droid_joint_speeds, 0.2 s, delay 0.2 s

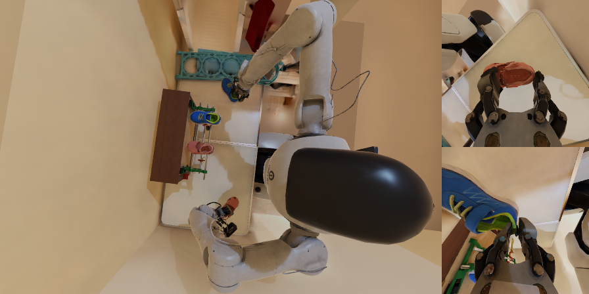R joints 69 -41 -117 -119 149 15 -4, 255 -404 165, 10 15 -98, -94 33 -4, 12. L joints -31 -84 84 -95 126 17 50, 251 293 162, -55 19 -82, 56 80 -19, 68. Camera 323 -55 1189, 1 -4 -100, -99 -12 0

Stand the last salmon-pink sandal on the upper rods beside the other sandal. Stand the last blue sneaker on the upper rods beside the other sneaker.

[0.57, -0.48, -0.03, -0.28, -0.21, 0.34, 0.24, 1.00, -0.52, 0.06, -0.19, -0.24, -0.76, -0.47, 0.20, 0.69]
